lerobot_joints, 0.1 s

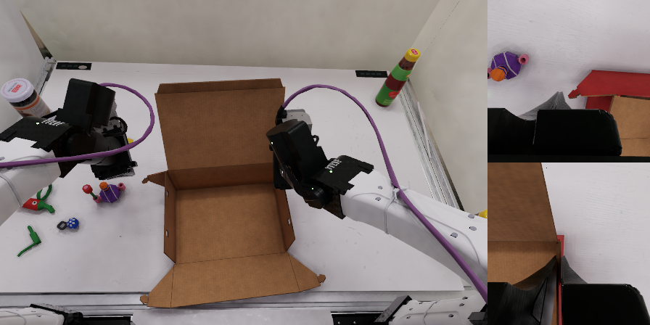R joints 38 87 57 -19 21 25, 329 -111 102, 69 8 -72, 10 -99 -2, 5. L joints -13 83 64 -42 -3 -28, 321 225 123, 48 -4 -88, 23 -96 18, 0. Camera -1 5 702, 51 -4 -86, -2 -100 4
{"right_j1.pos": 37.7, "right_j2.pos": 87.3, "right_j3.pos": 56.9, "right_j4.pos": -19.3, "right_j5.pos": 20.8, "right_j6.pos": 24.7, "right_grip.pos": 5, "left_j1.pos": -13.4, "left_j2.pos": 83.4, "left_j3.pos": 64.2, "left_j4.pos": -42.2, "left_j5.pos": -3.3, "left_j6.pos": -28.4, "left_grip.pos": 0}

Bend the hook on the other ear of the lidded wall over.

{"right_j1.pos": 37.7, "right_j2.pos": 87.3, "right_j3.pos": 57.1, "right_j4.pos": -19.9, "right_j5.pos": 21.7, "right_j6.pos": 24.9, "right_grip.pos": 0, "left_j1.pos": -13.7, "left_j2.pos": 84.5, "left_j3.pos": 63.4, "left_j4.pos": -41.9, "left_j5.pos": -3.3, "left_j6.pos": -28.2, "left_grip.pos": 0}
